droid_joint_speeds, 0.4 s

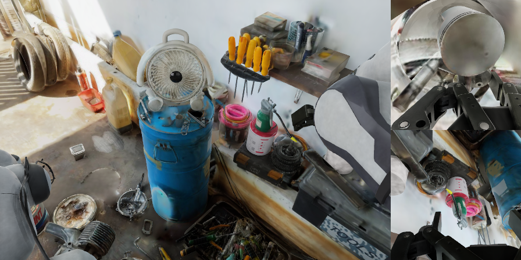R joints -2 -63 -9 -161 -2 127 -9, 351 -300 739, 49 3 -87, -2 100 2, 88. L joints 32 87 10 -60 13 150 -41, 518 731 86, -10 27 -96, -87 45 22, 38. Camera -110 5 1150, 74 -4 -67, -3 -100 2

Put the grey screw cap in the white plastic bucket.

[0.00, 0.00, 0.00, 0.00, 0.00, 0.00, 0.00, 0.00, 0.00, 0.00, 0.00, 0.01, 0.00, 0.00, 0.00, 0.94]
